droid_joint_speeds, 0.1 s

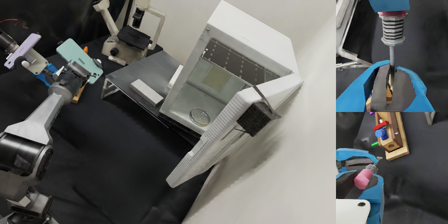R joints 27 79 -74 22 51 144, 331 -6 213, 45 50 -74, 26 -87 -43, 26. L joints 0 85 -61 -59 57 -95, 377 46 145, 40 -73 -55, -83 -4 -55, 5. Camera -174 -509 867, 74 13 -66, 47 -80 37

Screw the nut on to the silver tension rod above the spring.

[-0.02, -0.01, 0.03, 0.02, -0.01, 0.33, 0.93, 0.00, 0.00, 0.00, 0.00, -0.01, 0.00, 1.00]
